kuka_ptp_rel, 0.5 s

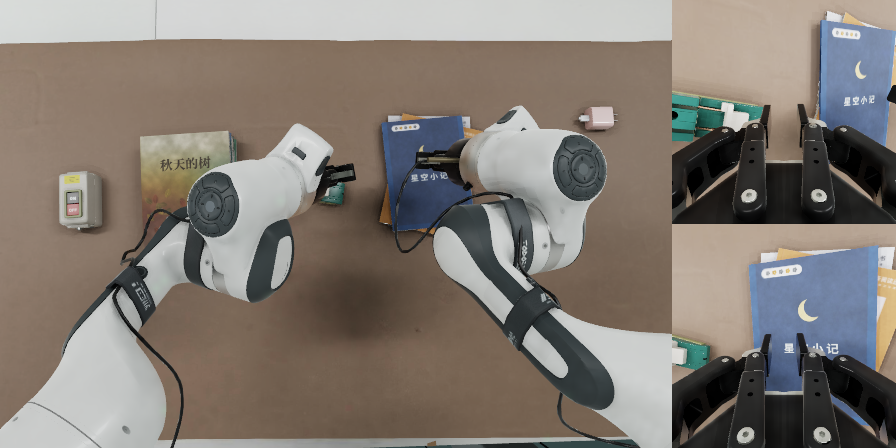R joints 14 18 3 -112 15 150 8, 655 -165 95, 29 26 -92, 3 -96 -26, 26. L joints -28 23 -9 -107 -21 157 -21, 630 6 99, 30 -40 -87, 5 -90 44, 26. Camera 455 11 861, 11 0 -99, -1 -100 0

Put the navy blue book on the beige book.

R: PTP_REL {A1 -2.90, A2 0.39, A3 -1.63, A4 -1.22, A5 -1.69, A6 -0.16, A7 -2.78}
R: GRIP(26.2)
L: PTP_REL {A1 -11.42, A2 9.38, A3 8.40, A4 15.08, A5 11.23, A6 -9.17, A7 -15.93}
L: GRIP(26.2)
